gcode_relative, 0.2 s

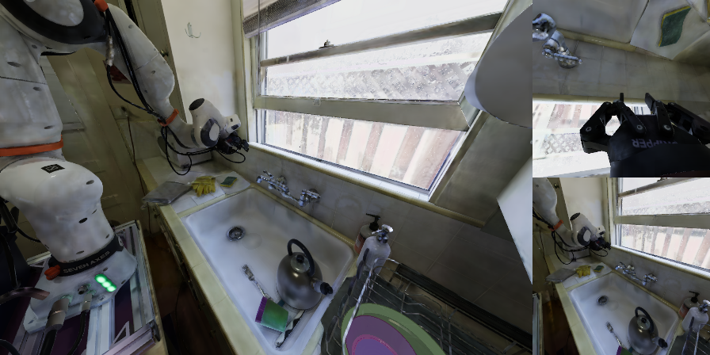R 629 191 289, 69 21 -69, -28 96 2, 52. Camera 176 -539 556, 57 67 -47, 76 -65 1

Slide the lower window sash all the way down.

G91 G1 X17.6 Y-31.7 Z31.5 A0.2 B-1.7 C-2.5 S42.0
